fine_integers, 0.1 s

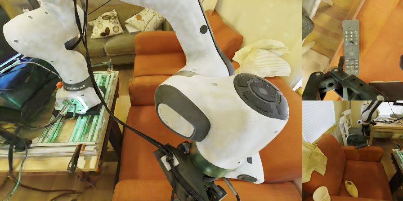R 407 -372 358, -13 -1 -99, -47 88 5, 88. Camera 328 -497 827, -4 69 -72, 100 0 -6
40715,-37193,35780,7408,-29180,-338,8820

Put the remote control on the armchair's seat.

42182,-38769,34517,7912,-29342,-479,8820
